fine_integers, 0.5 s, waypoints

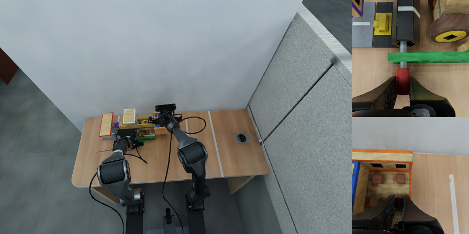R 419 -15 107, 50 0 -86, 6 -100 3, 13. L 308 203 30, 41 3 -91, 5 -100 -1, 18. Camera -173 -37 1026, 56 -3 -83, -4 -100 0
41873,-1520,10650,30181,954,8173,1300,30849,20265,2981,-30492,-739,-6593,1771

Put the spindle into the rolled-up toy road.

41879,-1510,10658,30189,949,8198,0,31681,20327,3076,-30450,-732,-6702,0
